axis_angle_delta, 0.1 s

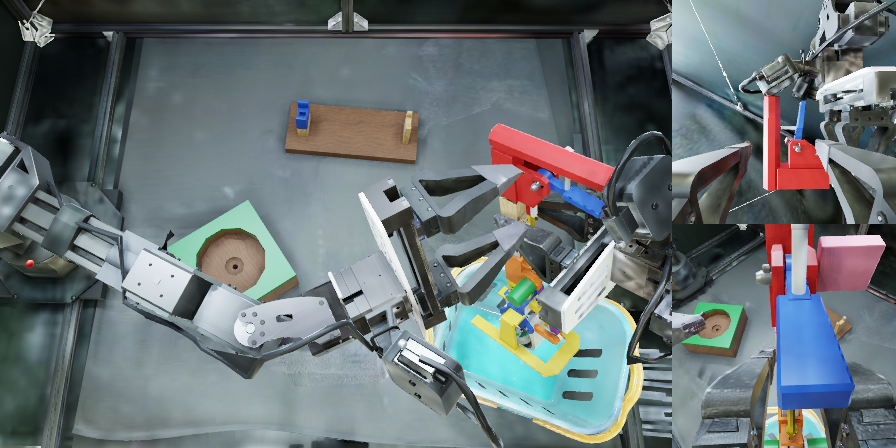R -68 -165 370, 61 65 -46, 71 -70 -6, 19. L -98 -133 465, 42 -90 12, -37 -29 -88, 57. Camera -248 -5 862, 32 2 -95, 2 -100 -2

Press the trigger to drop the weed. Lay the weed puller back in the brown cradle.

right position: 0.2 0.0 -0.8; rotation: -0.69 -0.47 -0.55 1.4; gripper: 0.0
left position: 0.6 -0.1 1.6; rotation: -0.96 0.28 -0.05 1.5; gripper: 5.7
